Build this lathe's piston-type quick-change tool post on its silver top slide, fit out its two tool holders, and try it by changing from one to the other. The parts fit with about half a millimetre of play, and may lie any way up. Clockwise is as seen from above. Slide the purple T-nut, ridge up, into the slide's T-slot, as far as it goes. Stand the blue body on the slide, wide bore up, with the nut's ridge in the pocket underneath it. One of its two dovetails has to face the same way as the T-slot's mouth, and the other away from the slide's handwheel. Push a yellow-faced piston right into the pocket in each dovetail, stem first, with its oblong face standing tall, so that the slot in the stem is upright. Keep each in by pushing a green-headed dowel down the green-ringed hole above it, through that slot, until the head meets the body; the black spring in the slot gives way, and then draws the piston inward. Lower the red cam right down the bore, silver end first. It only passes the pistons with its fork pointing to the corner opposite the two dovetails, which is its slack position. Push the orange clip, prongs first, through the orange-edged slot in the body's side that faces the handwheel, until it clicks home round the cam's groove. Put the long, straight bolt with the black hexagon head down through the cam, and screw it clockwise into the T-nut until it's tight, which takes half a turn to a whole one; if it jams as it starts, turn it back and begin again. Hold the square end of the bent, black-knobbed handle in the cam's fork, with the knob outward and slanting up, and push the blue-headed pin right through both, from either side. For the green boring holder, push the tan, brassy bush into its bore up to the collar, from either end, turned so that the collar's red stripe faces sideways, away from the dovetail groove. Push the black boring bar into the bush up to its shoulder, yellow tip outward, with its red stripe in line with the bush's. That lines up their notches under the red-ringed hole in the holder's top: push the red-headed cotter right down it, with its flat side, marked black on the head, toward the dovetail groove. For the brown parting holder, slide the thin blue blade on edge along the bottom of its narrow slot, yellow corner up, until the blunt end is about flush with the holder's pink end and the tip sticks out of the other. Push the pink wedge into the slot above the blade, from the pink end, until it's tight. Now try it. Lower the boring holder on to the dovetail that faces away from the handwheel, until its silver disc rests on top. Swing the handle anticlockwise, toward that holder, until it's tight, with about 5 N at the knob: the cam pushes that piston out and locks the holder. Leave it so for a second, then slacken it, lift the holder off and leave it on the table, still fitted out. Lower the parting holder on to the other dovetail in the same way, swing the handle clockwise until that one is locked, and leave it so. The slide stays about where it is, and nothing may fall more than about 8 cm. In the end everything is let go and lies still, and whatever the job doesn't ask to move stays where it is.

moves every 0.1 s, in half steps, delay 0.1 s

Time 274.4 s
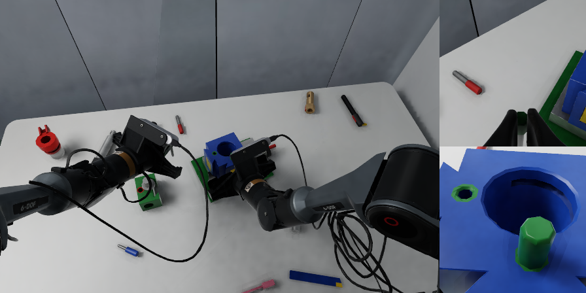C556 R508668340463557573588496547098 L475645342544552573585501448009

R478436525514504516500
R479428523514504516500
R483428520512502514500
R490428511507502507500
R495426505503500504500
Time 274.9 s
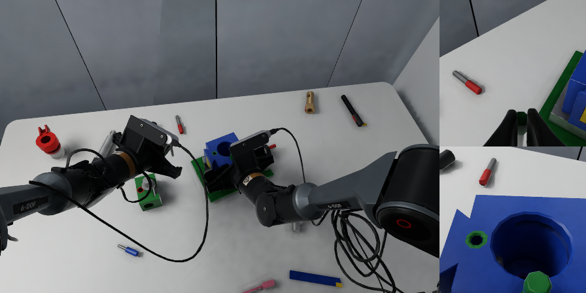C556 R506660343461552576589499546098 L475645342544552573585501448009

R496446503
R496470501
R496488499
R498492500
R498492502
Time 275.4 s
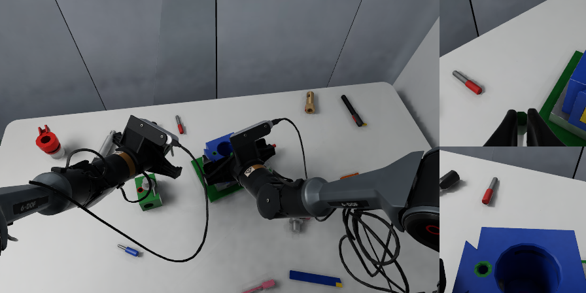C556 R506653343461551577589499546098 L475645342544552573585501448009

R498490502
R498492502
R498494502
hold
hold
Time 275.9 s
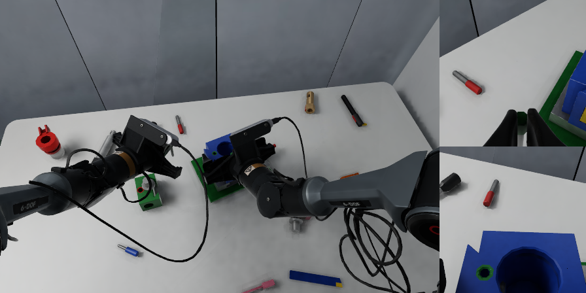C556 R505652343460550577589500546098 L475645342544552573585501448009

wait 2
R505512493494504497500
R510522485490506497500
R512526483488506496500
R505522493492504497500
R498520500
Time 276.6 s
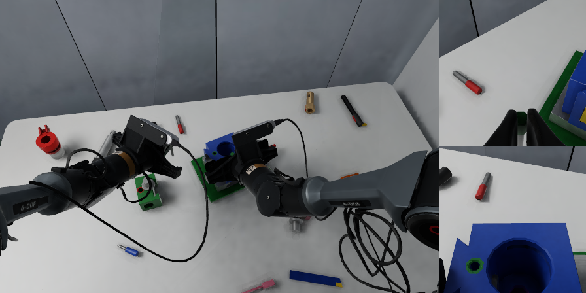C556 R507654343464554576591501542098 L475645342544552573585501448009

R493520505
R493520505
R491522505
R493522509
R493520507
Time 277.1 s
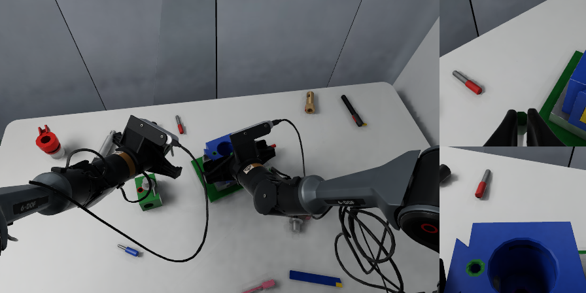C556 R506656344464554576591501542098 L475645342544552573585501448009

R495518505
R496516503
R496514501
R496514499
R498514498498498498460
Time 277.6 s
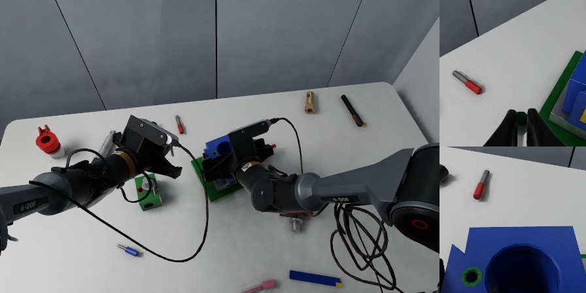C556 R506656346464555576591501542098 L475645342544552573585501448009

R498514498498498498460
R500514498498498498460
R500512498498498498460
R500512498498500498460
R500512498
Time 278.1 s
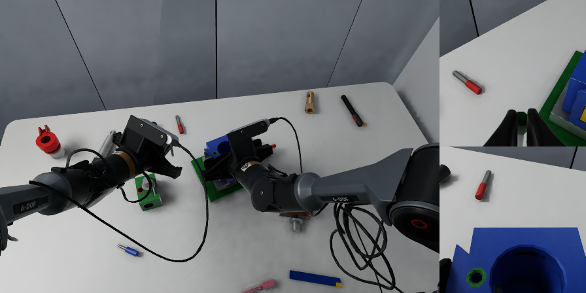C556 R505656346464554576590501543087 L475645342544552573585501448009

R500512498
R503512496
R503510496
R503510496
R503510496
R503510496
R503510496
R503510496
R503510496
R503510496
R503510496
R503510496
R503510494
R503510490
R504510488
R506508489
R508510489
R510510487
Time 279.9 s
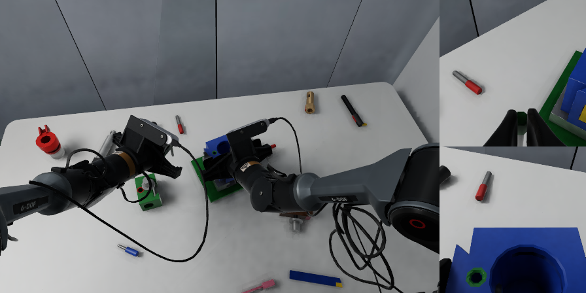C556 R505656346464554576590501543087 L475645342544552573585501448009

R510510485
R510510485
R510508483500498500490
R511508481504498501490
R511506481506498501490
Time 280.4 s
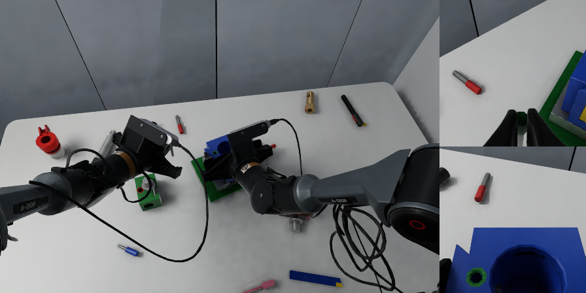C556 R505656346464552577591501542087 L475645342544552573585501448009

R511506481506500501490
R508506483
R508508485
R506508487
R506510487
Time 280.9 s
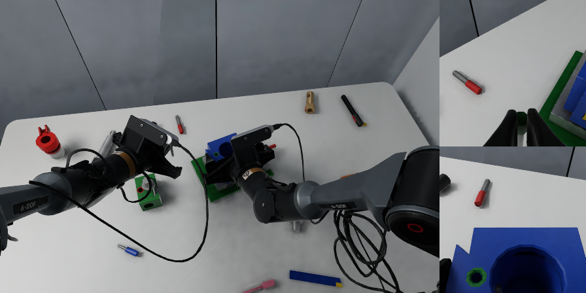C556 R506656345463548579591501541087 L475645342544552573585501448009

R506510487
R506508487
R506508489
R503508490
R501506492
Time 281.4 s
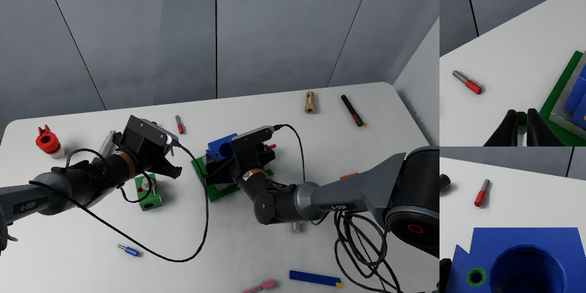C556 R506656344463548580591501541087 L475645342544552573585501448009

R501506494
R501504496
R501504496
hold
R501498504
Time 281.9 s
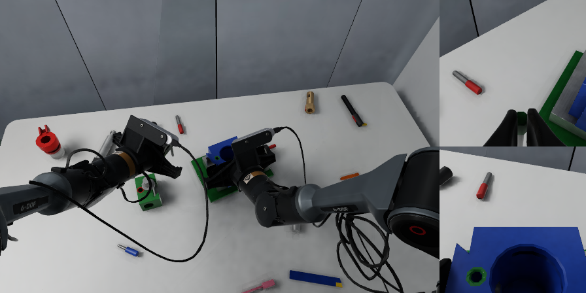C556 R507657343463550578591501542087 L475645342544552573585501448009

R501498504
hold
R499500506
R499498508
R497500510
R496500512502500500490
R496500514
R494500515
R494500517
R491502519
R491500519
R494500517
R494502515
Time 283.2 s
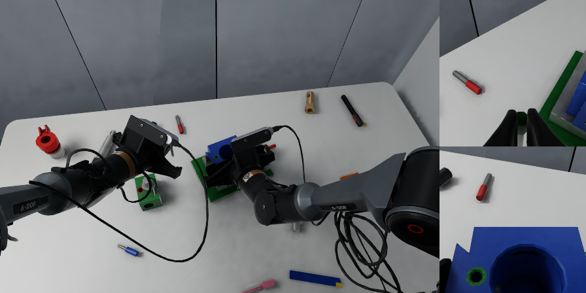C556 R506657343463550578591501542087 L475645342544552573585501448009

R494500513
R494500513
R496502514
R497502510
R497502508
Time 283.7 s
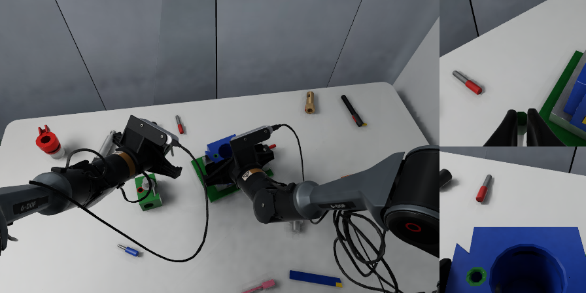C556 R506657344463550578591501542087 L475645342544552573585501448009

R497502508
R497502508
R497502508
R497502508
R497502508
R497502508
R497502508
R497502508
R497502508
R497500510
R494500511
R494500513
R494500513
R494500513
R494500511
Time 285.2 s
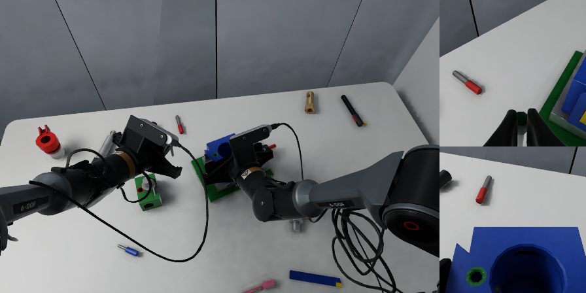C556 R505657345463550578591501542087 L475645342544552573585501448009

R496500512
R496500512
R496500512
R496500512
R496500512
R496500512
R496500512
R496500512
R494500511
R496500512
R496500512
R496500512
R496500512
R497502508
R498504502
R498504502502500500514
R498504502500500500514
R498504502500500500512
R495484507505502505500
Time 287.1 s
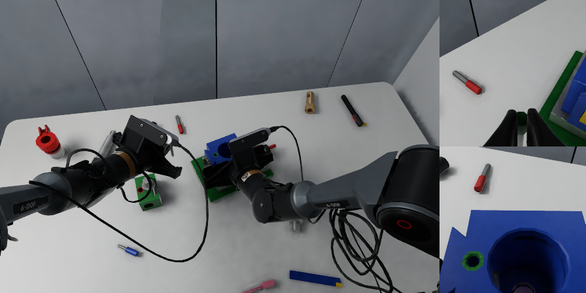C556 R506661344464553576590499543099 L475645342544552573585501448009

R492466515509502509500
R492464515511504510500
R494456511509504509500
R497452506509502507500
R501438494505502507500
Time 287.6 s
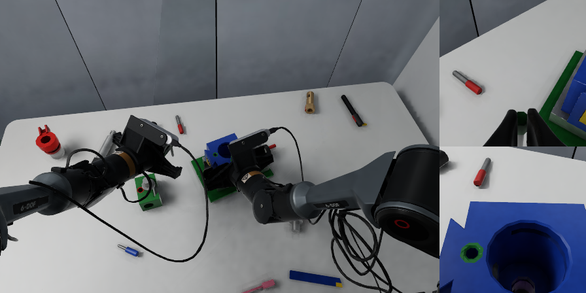C556 R506661344463553577590499544099 L475645342544552573585501448009

R506432485503502504500
R508450487
R502474488
R499492490
R497496492
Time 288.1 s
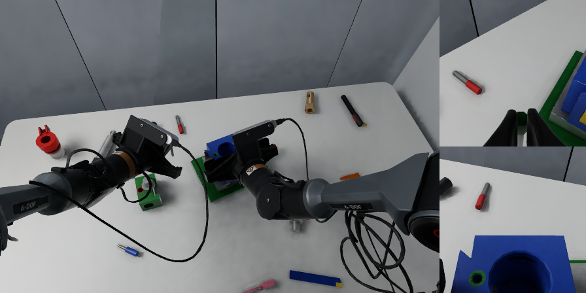C556 R507651343464550579591500542099 L475645342544552573585501448009

R497496492
R497496494
R499496496
hold
hold
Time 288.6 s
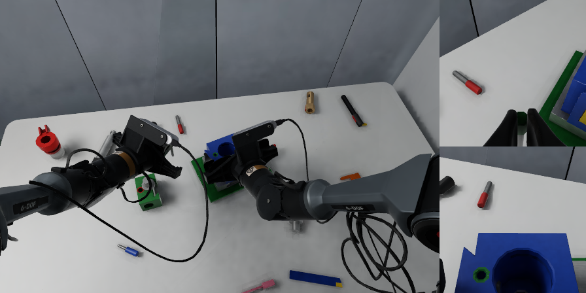C556 R507651343463550578591500542099 L475645342544552573585501448009

hold
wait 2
R507486475502496500500 L524486499500508498492
R513472449504494501500 L551470499502516498492
R514468443506492503500 L559464498502518498492
R520462440508492503500 L571466493502524500492
